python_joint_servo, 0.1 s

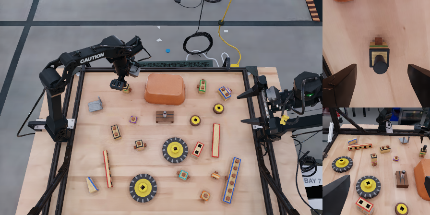R joints 0 33 62 -54 -1 0, -4 -260 349, -1 91 -43, 100 2 0, 80. L joints 41 114 93 -69 0 57, 249 180 110, 0 0 -100, -96 26 0, 54. Camera -298 -4 1021, 41 1 -91, 0 -100 -1
right.servo_j([-0.008, 0.573, 1.076, -0.945, -0.019, -0.007])
right.gripper.move(0.080)
left.servo_j([0.724, 1.987, 1.618, -1.205, -0.004, 0.987])
left.gripper.move(0.054)

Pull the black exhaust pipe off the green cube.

left.servo_j([0.732, 1.984, 1.579, -1.166, -0.004, 0.990])
